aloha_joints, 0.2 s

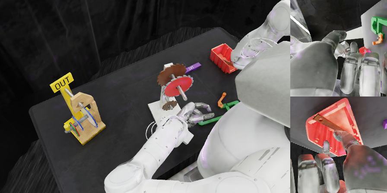R joints 111 -19 -97 90 15 -45 -27, 442 -477 76, 10 -17 -98, -19 96 -19, 20, tips -43 -81 197, -41 -107 196, -24 -78 98, -3 -82 92, 18 -87 80. L joints 59 -37 -13 97 -44 1 9, 278 -106 125, -57 -80 -18, 77 -45 -46, 21, tips -44 77 196, -43 106 195, -25 75 101, -5 78 96, 15 81 86. Camera 65 416 960, 44 -35 -83, -61 -80 1
[1.035, -0.644, -0.219, 1.689, -0.770, 0.011, 0.164, 0.23, -0.044, 0.077, 0.196, -0.043, 0.106, 0.195, -0.025, 0.075, 0.101, -0.005, 0.078, 0.096, 0.015, 0.081, 0.086, 1.944, -0.339, -1.690, 1.565, 0.255, -0.777, -0.475, 0.21, -0.043, -0.081, 0.197, -0.041, -0.107, 0.196, -0.024, -0.078, 0.098, -0.003, -0.082, 0.092, 0.018, -0.087, 0.080]

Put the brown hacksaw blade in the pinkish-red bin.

[1.035, -0.644, -0.219, 1.689, -0.770, 0.011, 0.164, 0.24, -0.044, 0.078, 0.195, -0.043, 0.105, 0.195, -0.025, 0.075, 0.101, -0.005, 0.078, 0.096, 0.015, 0.081, 0.086, 1.944, -0.336, -1.695, 1.566, 0.262, -0.774, -0.465, 0.25, -0.043, -0.081, 0.197, -0.041, -0.107, 0.196, -0.024, -0.078, 0.098, -0.003, -0.082, 0.092, 0.018, -0.087, 0.080]
